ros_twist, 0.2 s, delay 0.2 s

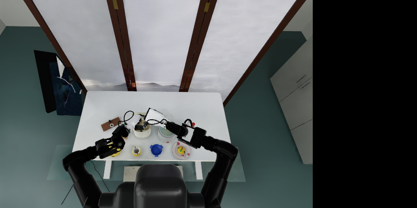R 458 30 286, 5 42 -91, 37 83 41, 0, tips -51 136 174, -58 163 193, -58 128 143, -77 133 132, -96 140 122. L 467 43 225, 8 -81 -58, 99 2 11, 17, tips 38 118 197, 41 172 209, 43 126 150, 64 130 145, 85 133 139. Camera 22 -6 1269, 49 -1 -87, 0 -100 1

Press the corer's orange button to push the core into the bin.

right_twist: {linear: {x: 0.002, y: 0.008, z: -0.022}, angular: {x: 0.00, y: 0.00, z: 0.00}}
right_gripper: {position: 0.000}
right_thumb: {thumb_x: 0.000, thumb_y: 0.000, thumb_z: 0.000}
right_index: {index_x: 0.000, index_y: 0.000, index_z: 0.000}
right_middle: {middle_x: 0.000, middle_y: 0.000, middle_z: 0.000}
right_ring: {ring_x: 0.000, ring_y: 0.000, ring_z: 0.000}
right_little: {little_x: 0.000, little_y: 0.000, little_z: 0.000}
left_twist: {linear: {x: -0.003, y: 0.001, z: 0.003}, angular: {x: 0.00, y: 0.00, z: 0.00}}
left_gripper: {position: 0.000}
left_thumb: {thumb_x: 0.000, thumb_y: 0.000, thumb_z: 0.000}
left_index: {index_x: 0.000, index_y: 0.000, index_z: 0.000}
left_middle: {middle_x: 0.000, middle_y: 0.000, middle_z: 0.000}
left_ring: {ring_x: 0.000, ring_y: 0.000, ring_z: 0.000}
left_little: {little_x: 0.000, little_y: 0.000, little_z: 0.000}
